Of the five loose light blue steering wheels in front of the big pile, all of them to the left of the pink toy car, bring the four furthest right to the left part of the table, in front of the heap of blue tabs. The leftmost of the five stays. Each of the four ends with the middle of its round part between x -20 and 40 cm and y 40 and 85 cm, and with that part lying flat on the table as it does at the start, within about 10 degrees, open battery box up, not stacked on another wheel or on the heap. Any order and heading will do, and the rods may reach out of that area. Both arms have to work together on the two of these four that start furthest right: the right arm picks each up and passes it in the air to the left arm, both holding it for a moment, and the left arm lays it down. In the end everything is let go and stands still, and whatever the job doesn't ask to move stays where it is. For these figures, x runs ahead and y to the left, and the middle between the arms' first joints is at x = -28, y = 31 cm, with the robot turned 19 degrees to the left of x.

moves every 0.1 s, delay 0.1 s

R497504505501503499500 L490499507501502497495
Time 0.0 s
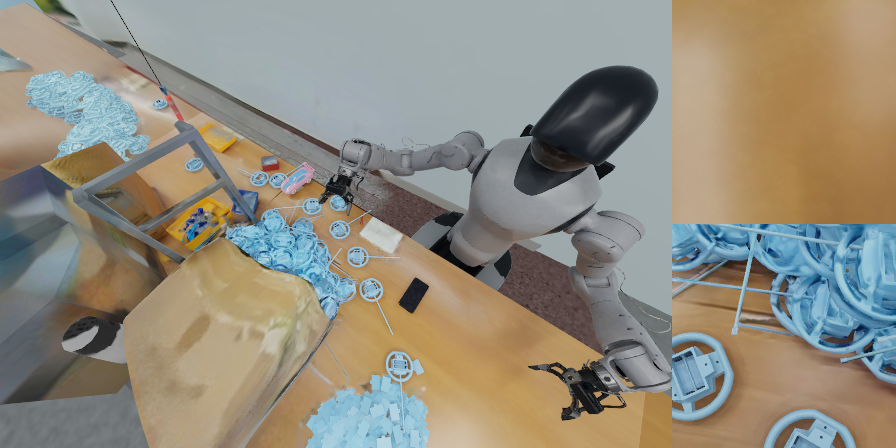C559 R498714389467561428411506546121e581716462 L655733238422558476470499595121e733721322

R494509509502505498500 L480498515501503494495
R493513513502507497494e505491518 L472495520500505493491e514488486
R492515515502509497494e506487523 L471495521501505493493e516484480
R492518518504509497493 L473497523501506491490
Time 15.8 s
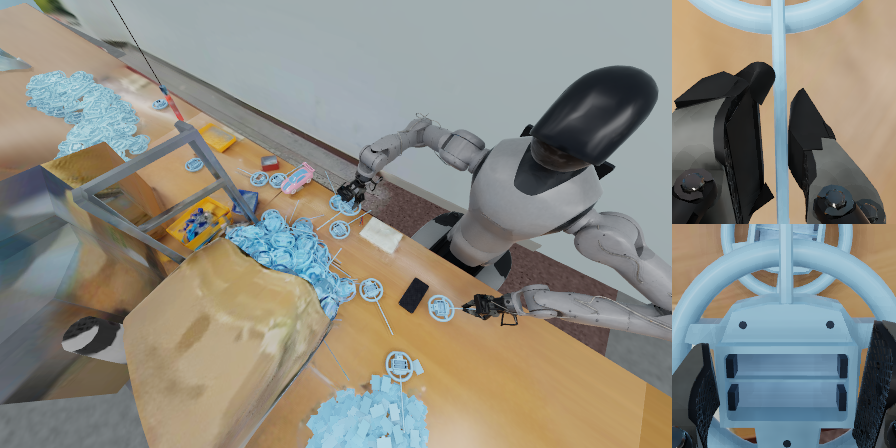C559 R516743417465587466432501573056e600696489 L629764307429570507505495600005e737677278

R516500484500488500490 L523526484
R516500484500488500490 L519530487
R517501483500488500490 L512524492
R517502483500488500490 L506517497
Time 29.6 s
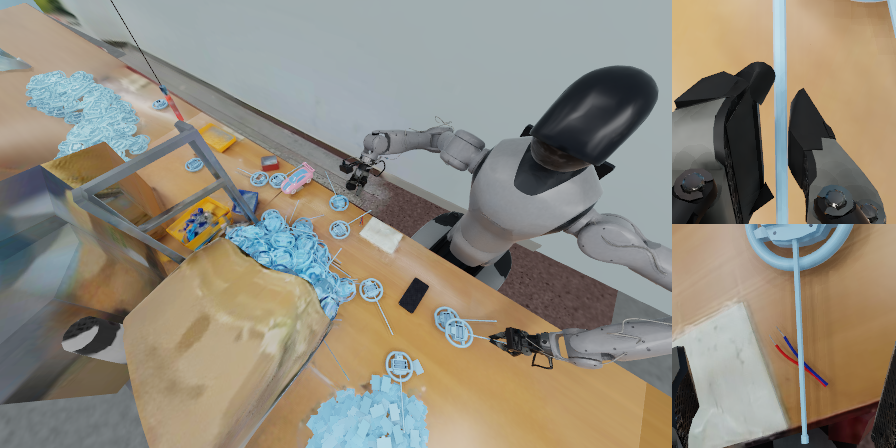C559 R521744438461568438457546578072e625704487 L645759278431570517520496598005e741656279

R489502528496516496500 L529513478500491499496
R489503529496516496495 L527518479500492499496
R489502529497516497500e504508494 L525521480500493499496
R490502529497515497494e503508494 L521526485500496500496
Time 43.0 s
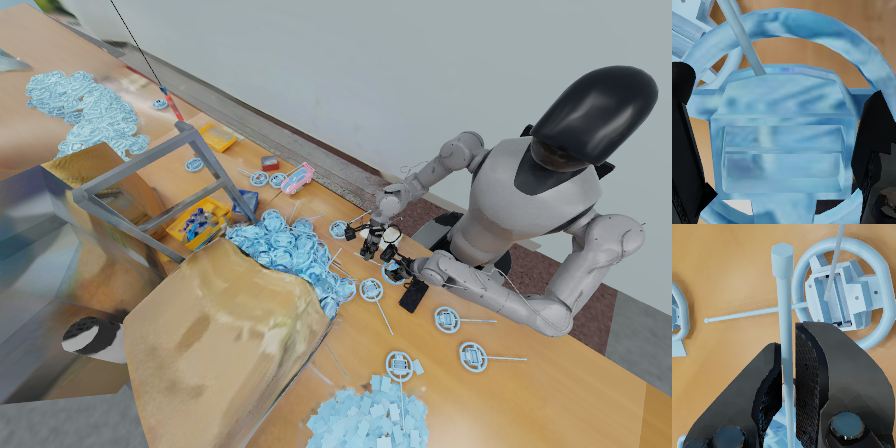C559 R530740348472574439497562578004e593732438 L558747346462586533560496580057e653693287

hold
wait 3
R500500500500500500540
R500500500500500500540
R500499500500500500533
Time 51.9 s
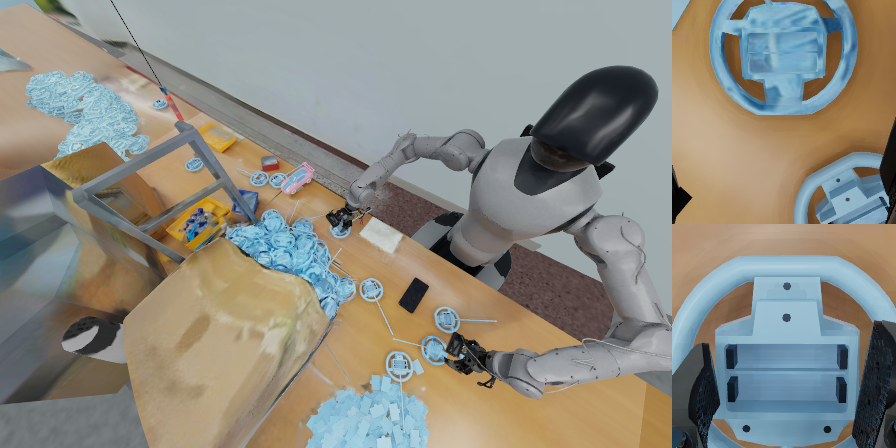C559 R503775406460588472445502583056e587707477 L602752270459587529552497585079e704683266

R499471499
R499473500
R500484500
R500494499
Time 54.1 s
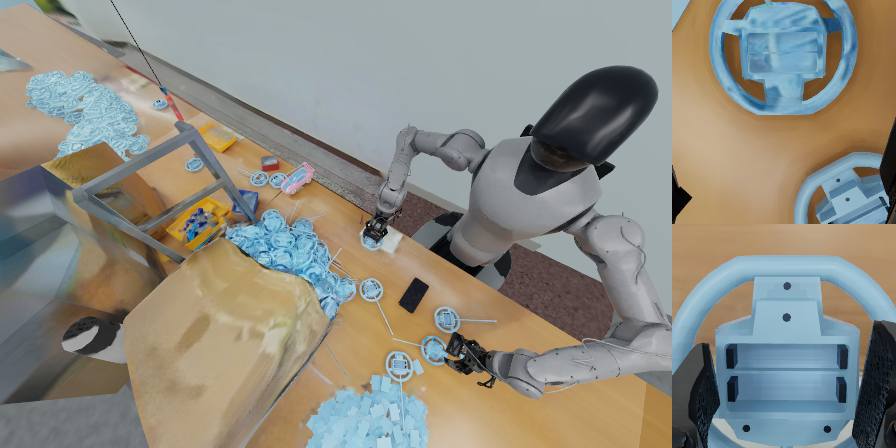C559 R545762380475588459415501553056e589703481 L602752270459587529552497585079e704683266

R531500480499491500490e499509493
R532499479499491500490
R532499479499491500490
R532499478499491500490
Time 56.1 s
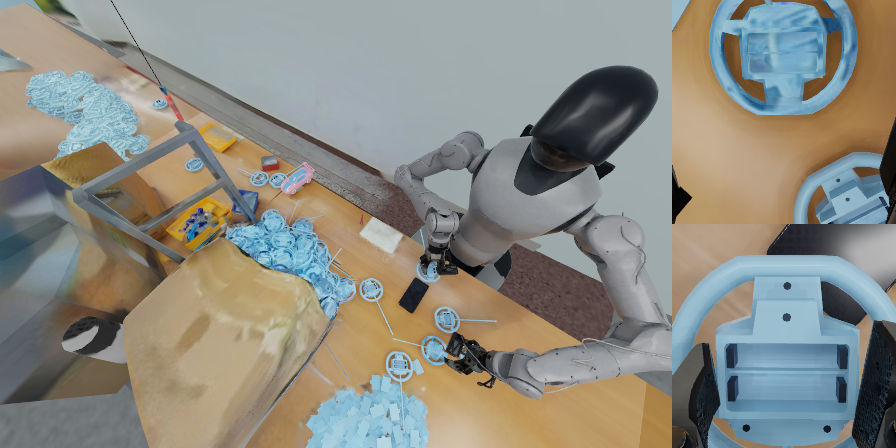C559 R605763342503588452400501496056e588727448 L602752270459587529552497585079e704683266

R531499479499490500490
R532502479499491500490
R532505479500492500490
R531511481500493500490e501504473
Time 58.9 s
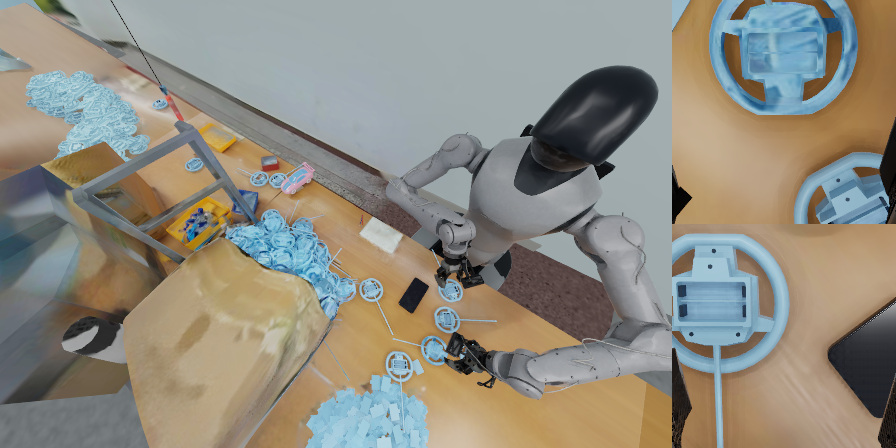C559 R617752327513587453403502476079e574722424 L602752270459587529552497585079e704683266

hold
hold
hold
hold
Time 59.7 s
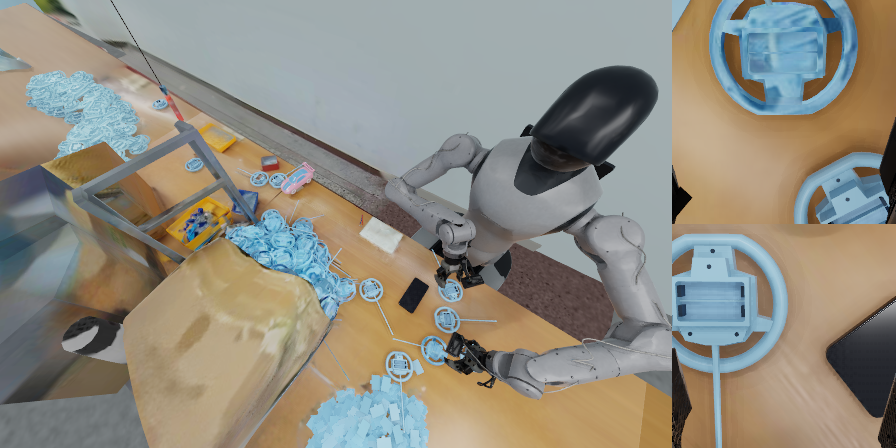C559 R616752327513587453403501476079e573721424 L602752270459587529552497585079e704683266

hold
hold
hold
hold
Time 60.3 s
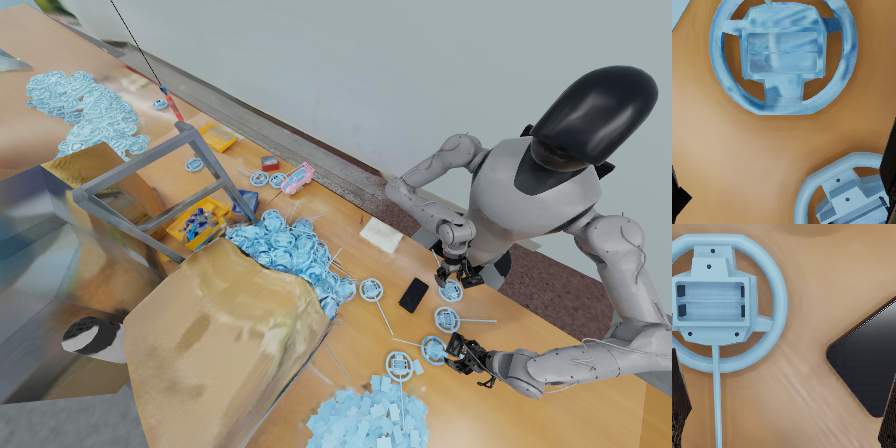C559 R616752327513587453403501476079e573721424 L602752270459587529552497585080e704683266

done
